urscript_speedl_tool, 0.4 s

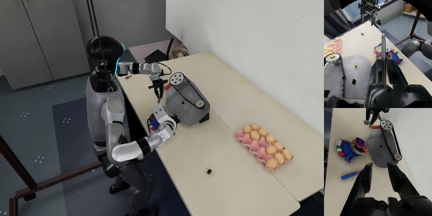R 43 711 716, 17 42 89, 78 -61 14, 32. L -13 732 891, 12 44 -89, -96 28 1, 11. Camera 863, 0 67 74, 100 0 0

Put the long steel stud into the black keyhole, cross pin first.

speedl(in_tool([0.066, 0.001, 0.056, 0.13, 0.36, -0.96]), a=5) # right
rq_move(157) # right
speedl(in_tool([-0.001, 0.000, -0.001, 0.00, 0.00, 0.00]), a=5) # left
rq_move(255) # left
